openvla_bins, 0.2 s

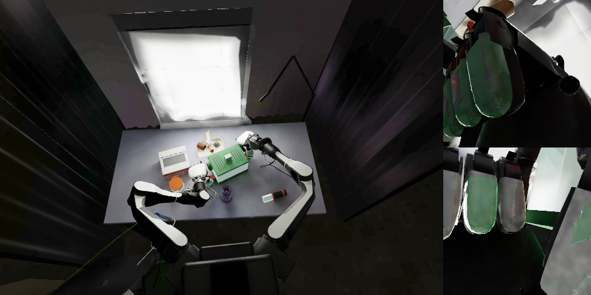R 147 33 1394, -41 77 49, 45 63 -63, 33, tips 47 101 70, 48 43 73, 23 73 8, 36 71 -7, 49 71 -22. L -76 165 1325, 61 5 79, -44 -81 38, 35, tips 27 -103 76, 27 -41 79, 18 -73 13, 35 -70 1, 50 -70 -13. Camera 1280, -2 -51 -86

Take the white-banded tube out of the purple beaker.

129 124 120 130 128 126 104 128 128 128 128 128 128 128 128 128 128 128 128 128 128 128 125 123 121 131 128 130 108 128 128 128 128 128 128 128 128 128 128 128 128 128 128 128
